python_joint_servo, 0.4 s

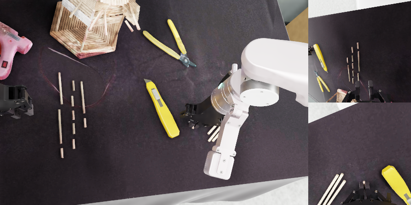R joints 90 40 -123 -94 -14 -13 54, 379 -185 8, 1 -1 -100, 29 96 0, 3. L joints -87 61 110 -93 37 -50 -16, 386 176 89, 0 -57 -82, 0 82 -57, 18. Camera 159 184 709, 34 -35 -87, -13 -94 32
right.servo_j([1.568, 0.691, -2.141, -1.642, -0.253, -0.233, 0.946])
right.gripper.move(0.003)
left.servo_j([-1.521, 1.057, 1.927, -1.618, 0.651, -0.871, -0.285])
left.gripper.move(0.018)

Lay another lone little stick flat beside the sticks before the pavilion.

right.servo_j([1.613, 0.611, -2.089, -1.688, -0.182, -0.212, 1.019])
right.gripper.move(0.000)
